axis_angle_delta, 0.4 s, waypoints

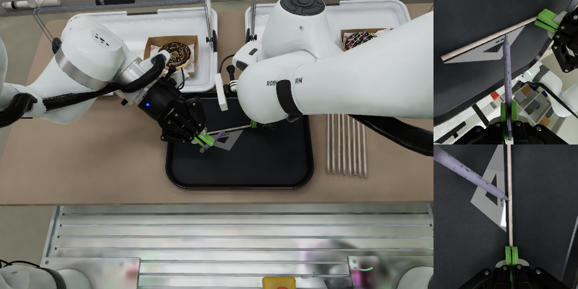R 387 -47 17, -4 16 -99, 98 18 -1, 3. L 305 69 82, -47 -71 -52, 33 -69 65, 9. Camera -6 2 712, 43 6 -90, 1 -100 -7

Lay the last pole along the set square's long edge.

right position: 0.0 0.0 0.1; rotation: 0.89 0.43 0.11 0.2; gripper: 1.5
left position: -1.9 0.9 2.4; rotation: 0.28 -0.72 0.63 0.2; gripper: 0.0
